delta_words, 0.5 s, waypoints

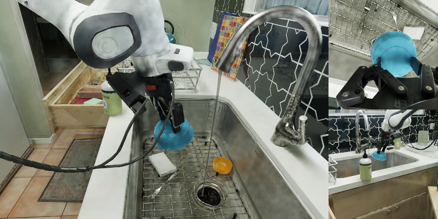R 26 302 469, 26 95 16, -49 -1 87, 66. Camera 394, 2 48 88, 100 -3 0

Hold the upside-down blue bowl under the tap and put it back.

R left 141 up 6 near 50 tipnear 9 tipleft 15 close 40
